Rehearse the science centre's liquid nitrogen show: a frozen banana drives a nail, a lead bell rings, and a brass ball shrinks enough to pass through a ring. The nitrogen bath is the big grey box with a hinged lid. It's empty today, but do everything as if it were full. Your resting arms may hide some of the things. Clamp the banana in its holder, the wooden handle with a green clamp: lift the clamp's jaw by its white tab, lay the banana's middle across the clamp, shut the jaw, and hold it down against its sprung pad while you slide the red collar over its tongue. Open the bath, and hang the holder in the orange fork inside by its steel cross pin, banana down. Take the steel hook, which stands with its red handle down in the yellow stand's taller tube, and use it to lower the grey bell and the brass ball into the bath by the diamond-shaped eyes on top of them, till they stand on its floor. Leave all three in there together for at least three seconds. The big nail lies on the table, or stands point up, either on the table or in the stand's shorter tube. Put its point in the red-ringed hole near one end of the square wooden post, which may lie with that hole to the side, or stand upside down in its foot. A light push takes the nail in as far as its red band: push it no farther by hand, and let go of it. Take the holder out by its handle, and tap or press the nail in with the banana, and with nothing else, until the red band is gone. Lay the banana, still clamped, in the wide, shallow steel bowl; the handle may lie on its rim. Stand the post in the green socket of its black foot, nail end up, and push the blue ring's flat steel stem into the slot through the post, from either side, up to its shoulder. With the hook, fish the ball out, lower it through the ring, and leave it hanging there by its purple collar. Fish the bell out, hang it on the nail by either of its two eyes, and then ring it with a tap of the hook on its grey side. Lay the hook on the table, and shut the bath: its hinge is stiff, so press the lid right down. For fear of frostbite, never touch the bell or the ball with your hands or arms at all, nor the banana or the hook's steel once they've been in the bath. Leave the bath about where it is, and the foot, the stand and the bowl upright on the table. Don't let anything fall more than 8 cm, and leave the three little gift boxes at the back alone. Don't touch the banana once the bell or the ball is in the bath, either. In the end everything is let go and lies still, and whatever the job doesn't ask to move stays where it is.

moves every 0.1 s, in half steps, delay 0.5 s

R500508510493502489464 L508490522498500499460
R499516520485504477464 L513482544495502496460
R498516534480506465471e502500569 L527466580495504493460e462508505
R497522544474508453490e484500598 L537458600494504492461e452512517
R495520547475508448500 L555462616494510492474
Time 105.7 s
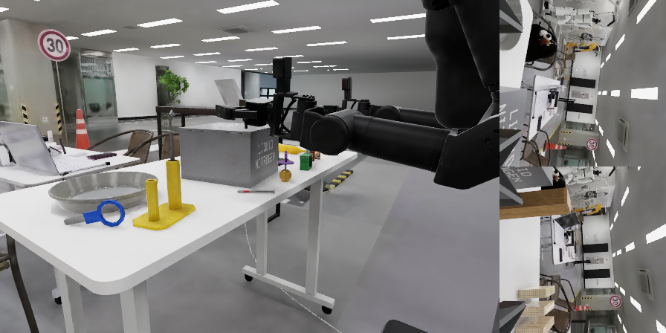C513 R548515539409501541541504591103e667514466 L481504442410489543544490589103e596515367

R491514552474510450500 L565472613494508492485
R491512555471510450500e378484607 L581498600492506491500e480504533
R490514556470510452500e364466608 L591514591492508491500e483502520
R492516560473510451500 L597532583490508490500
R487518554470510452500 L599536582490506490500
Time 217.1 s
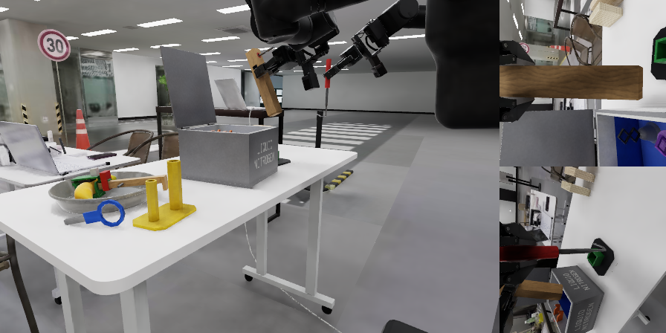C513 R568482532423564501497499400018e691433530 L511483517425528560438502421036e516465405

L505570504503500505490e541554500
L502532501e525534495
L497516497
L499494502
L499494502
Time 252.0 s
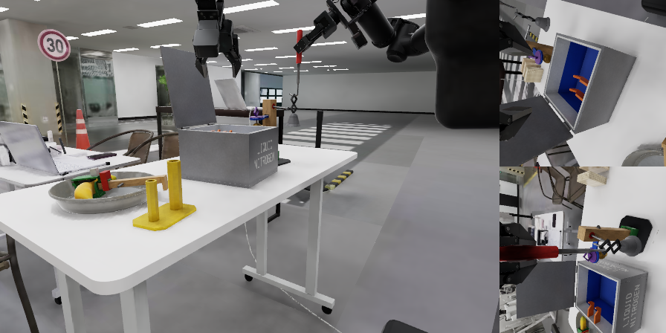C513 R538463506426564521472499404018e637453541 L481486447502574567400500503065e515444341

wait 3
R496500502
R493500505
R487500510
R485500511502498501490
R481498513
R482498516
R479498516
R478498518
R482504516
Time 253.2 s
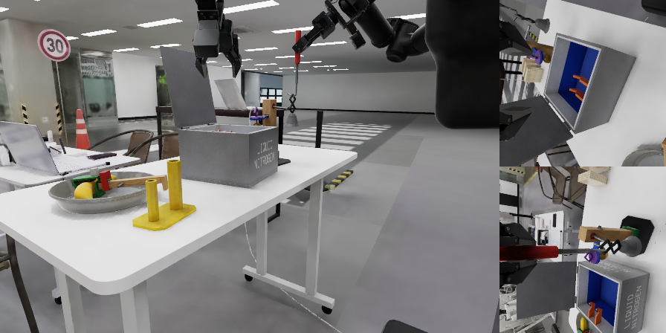C513 R536463507426564520473499404018e636453541 L481486447502574567400500503066e515444341

R487510513
R493516505
R497518500
R498516499
R500514497
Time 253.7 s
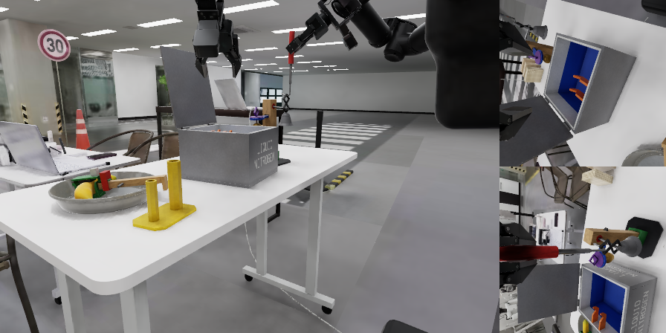C513 R531463511426563521473499404018e634453541 L481486447502574567400500503066e515444341

R501510498
R500506500
hold
hold
hold
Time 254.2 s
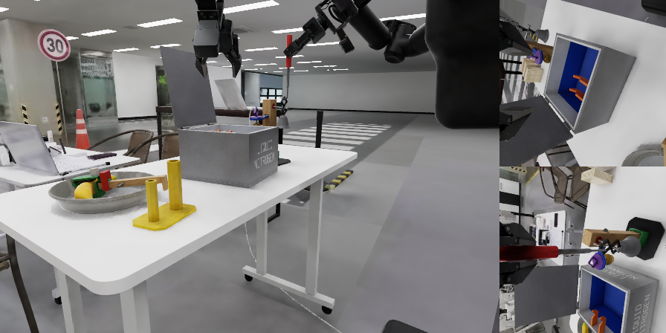C513 R530467512426564521473499404018e635455541 L481486447502574567400500503066e515444341

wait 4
R512506492
R522514482500500497490
R530514476
R531508471
R542512465
R550516458
R538552467
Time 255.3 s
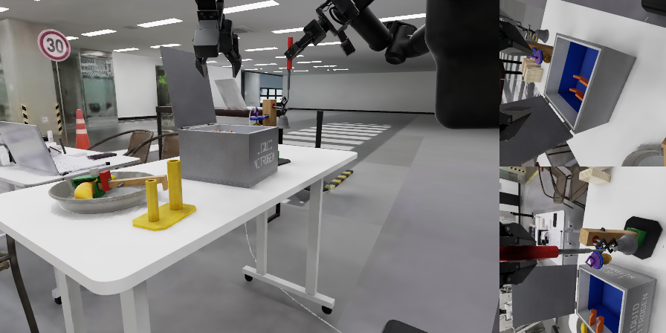C513 R532468510426564521473499404018e636456541 L481486447502574567400500503066e515444341

R522584479
R516586487
R513570490
R471536525
R433514559
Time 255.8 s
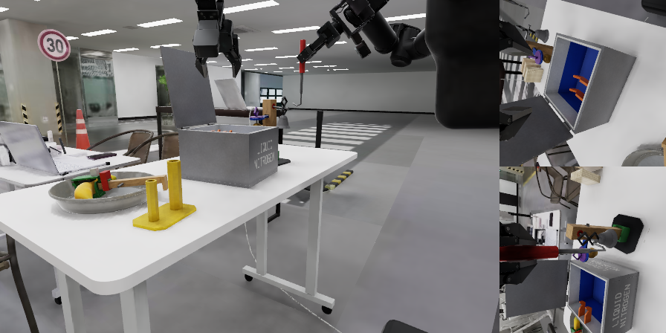C513 R541473502426563521472500404018e641459540 L481486447502574567400500503066e515444341

R476498526e484508497
R538496469e514516496
R548500451
R531500471
R515500489
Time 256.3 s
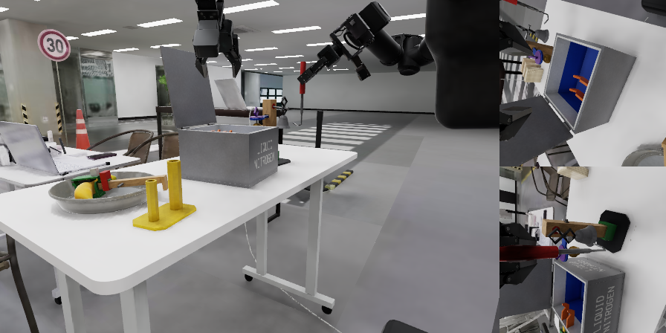C513 R536487507427565521473500404018e645466539 L481486447502574567400500503066e515444341

R505500497
hold
hold
hold
hold
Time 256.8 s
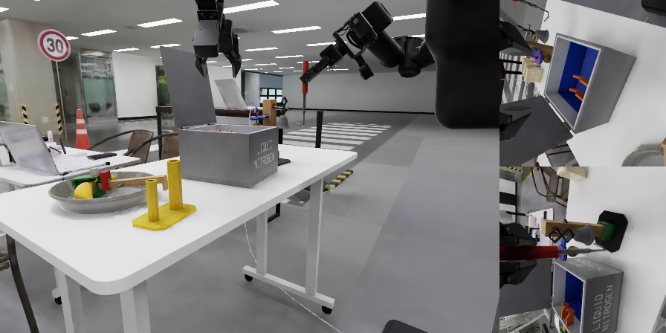C513 R543487500427565520473499404018e646467538 L481486447502574567400500503066e515444341

hold
hold
hold
hold
hold
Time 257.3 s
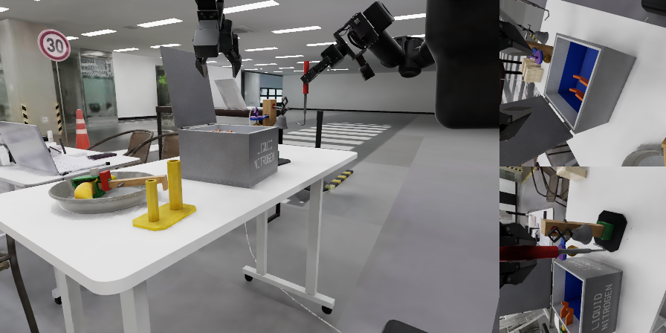C513 R543487500427565521473500404018e646467538 L481486447502574567400500503066e515444341

hold
hold
hold
hold
hold
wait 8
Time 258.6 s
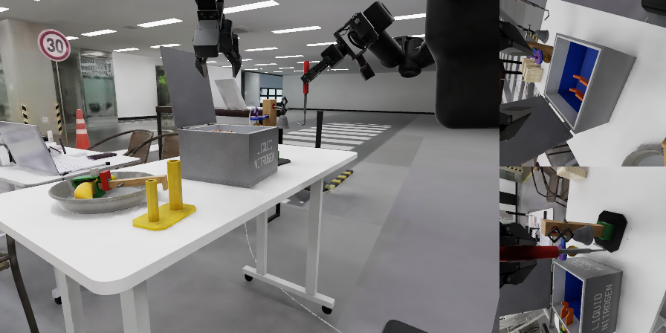C513 R543487500427565521473500404018e646468538 L481486447502574567400500503066e515444341

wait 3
R503512505491508495490 L500500500500500500460
R505526512480516489490 L500500500500500500460
R506544524467524483490 L500500500500500500460
R510556529457532480490 L500500500500500500465
R512564533454536477490 L500500500500500500476
R513566534455536476490 L500500500500500500491
R513566534455536476490
R513566534454536477490
R512566533452536476490
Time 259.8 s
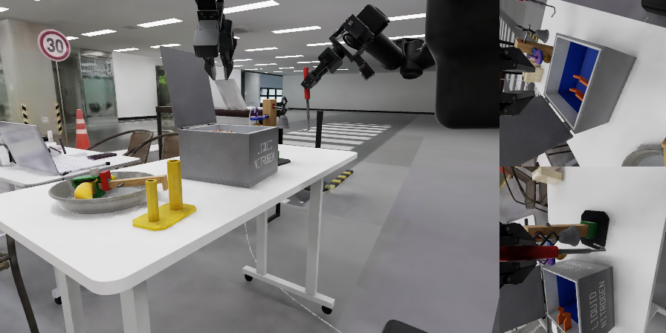C513 R545496504439578514454479414018e648470537 L481486447502574567400500503005e515444341

R513564534454536475490
R510564532454536477490 L483488512502486501500
R510564532454536477490 L465474523502474501500
R511566530452536476490 L443452541505458504500
R510564532452536476490 L425438553506446505500
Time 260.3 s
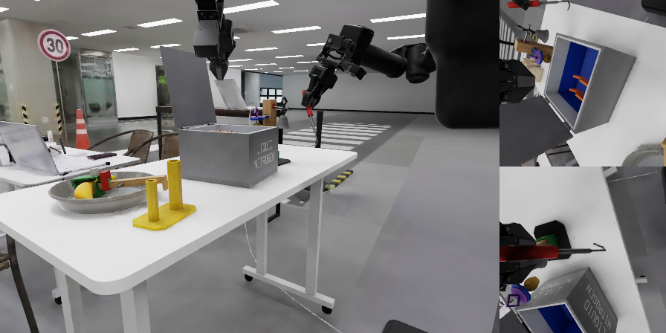C513 R549511511458591496427463442018e652473536 L481486447502574567400500503000e515444342

R510564532454536477490 L420430559507442504500
R512564533455536476490 L418428559507440504500
R513566531454536475490 L418430559507440504500
R511564530452536476490e472536477 L419432560507440504500
R510570529455536476490 L419434560507438504500
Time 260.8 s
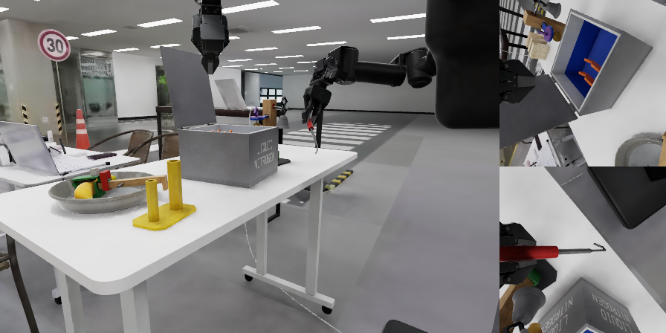C513 R552526518472590467407465485018e651478533 L470480454481573566404498474000e511444351

R508574528457534477490 L422436560509440502500
R506572515470522486490 L422470560506452502500
R501564506485512493490 L420500559504462501500
R497548500494504498490 L439530543502478501500
R498536499 L460538529500492500500
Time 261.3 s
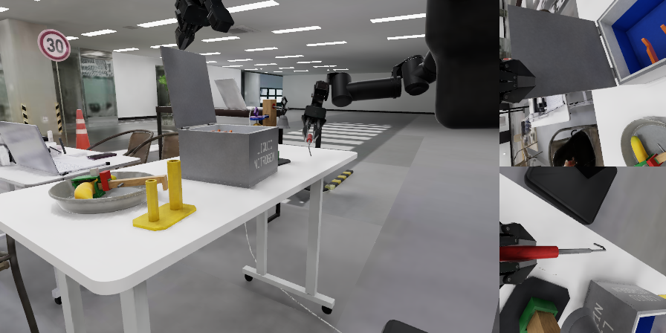C513 R555544526475574437405492529018e645485528 L446461470441567545438498422000e506440377

R497516500 L478528511
R497504500 L493508502
L497496500
hold
hold
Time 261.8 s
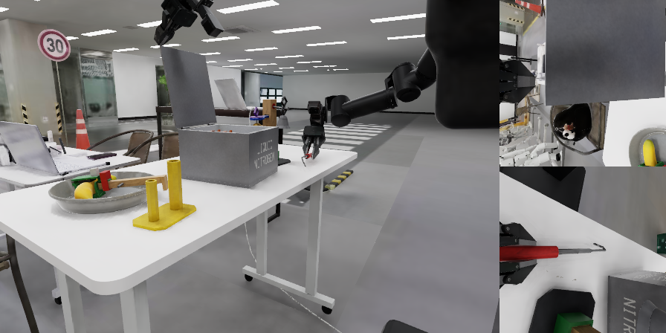C513 R556557527473568432407500537018e637490524 L431464481432565533457500410000e508437396

hold
hold
R498500499500500500523 L513510490
R498500499500500500523 L527522483500500497500
R500478500500500500518 L553518474498502493500
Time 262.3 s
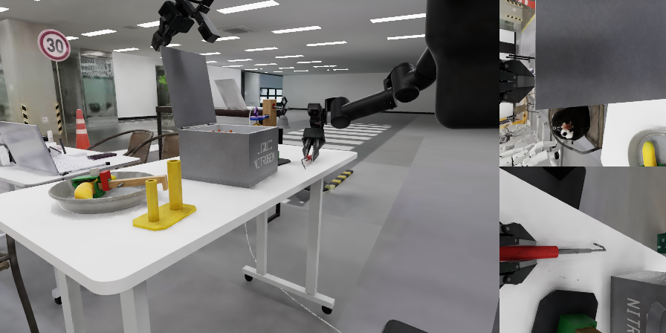C513 R556557528473568432407500537018e636490524 L431464481432566532457500410000e508438396

R500458500500500500505 L574502467498502490500
R508428496 L586506462495502488500
R516410490 L588512459495502488500
R526390485 L588522459495502488500
R531380479 L588528459493502489500
R528400482 L586536462493502489500
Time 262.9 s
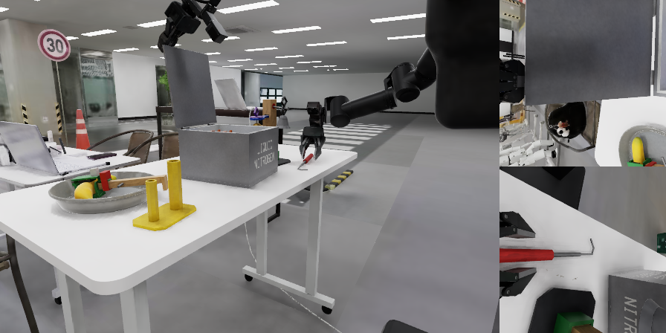C513 R555551527473568432407500537040e642488526 L442465475435569531458500409000e506443388

R521424487 L583542462495502488500
R512464492 L580552463495502488500
R505488497 L577558463493502489500
L573566465493502489500
L569570466493500486500e509510455
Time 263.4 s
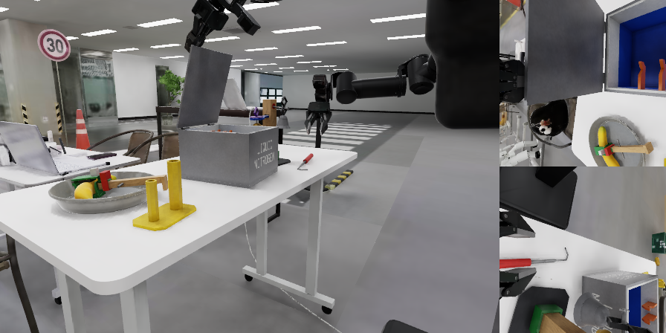C513 R560527524472568432407500537040e654482531 L462470466442576528458500409000e506450376

L564578470493500486500e509506461
Re502490507 L556582473492502488500
Re502488507 L549590475493502486500
L543594479493502486500
L537598481491500485500
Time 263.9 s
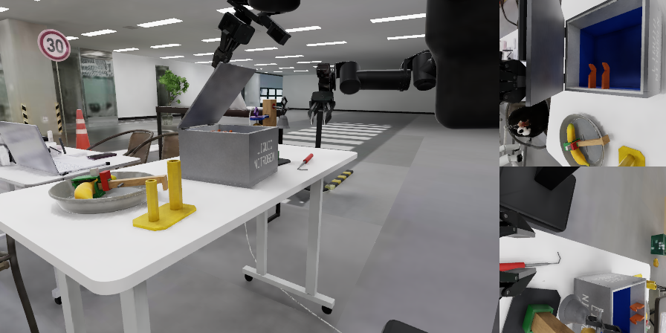C513 R561522523473568432407500537040e657479532 L481484457450583524458501409000e508456365

L528598485491500485500
L517580488493500489500
L512564492494500492500
L505534497
L504514498
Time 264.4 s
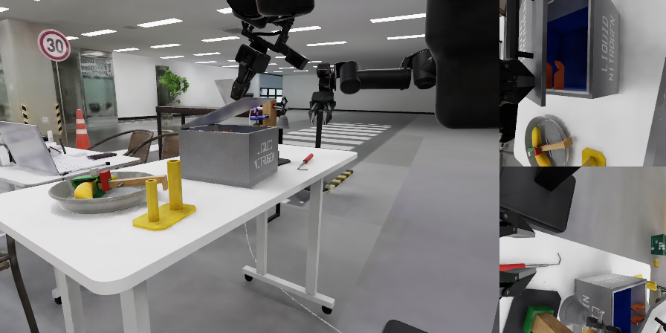C513 R562522523473568432407500537040e658478533 L492507452461590520457501410000e510461359

hold
hold
L501508498
L501514498
L501516498
